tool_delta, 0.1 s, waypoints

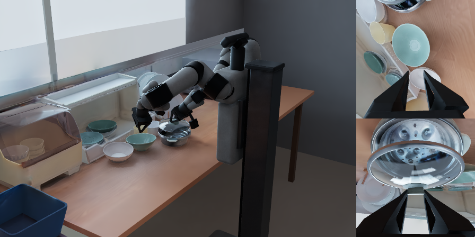R -22 729 1986, -54 72 44, -60 5 -80, 34. L -181 717 1833, -18 92 34, 42 39 -82, 33. Base. Camera 858, 0 34 94, 100 0 0

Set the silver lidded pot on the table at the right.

R501499506500500500466 L500500500500500500502 B500500500
